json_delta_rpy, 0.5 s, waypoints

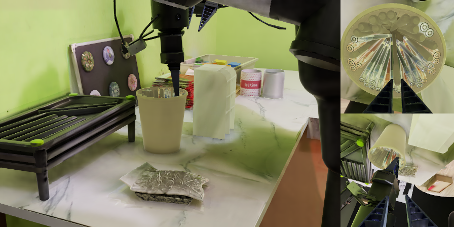R 391 -116 300, -3 57 -82, -92 -33 -20, 28. L 388 -12 148, -3 -1 -100, 44 -90 0, 14. Camera -77 886 383, 45 -85 -28, -88 -47 1

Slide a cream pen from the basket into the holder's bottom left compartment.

{"right": {"position": {"x": -3.2, "y": 6.4, "z": -1.3}, "rotation": {"roll": 5.0, "pitch": -2.8, "yaw": -5.5}}, "left": {"position": {"x": -4.5, "y": -2.6, "z": -11.3}, "rotation": {"roll": -0.2, "pitch": -0.3, "yaw": -0.5}, "grip": 0.00}}
